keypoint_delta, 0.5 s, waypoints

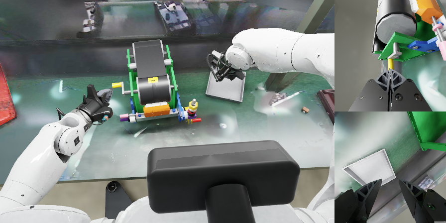R 219 728 616, -9 90 43, -77 -33 54, 44. L -207 696 490, 37 33 87, 6 93 -37, 0. Camera 872, 0 87 50, 100 0 0

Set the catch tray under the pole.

R556546493536495499509517479 L500500500501500500501500500
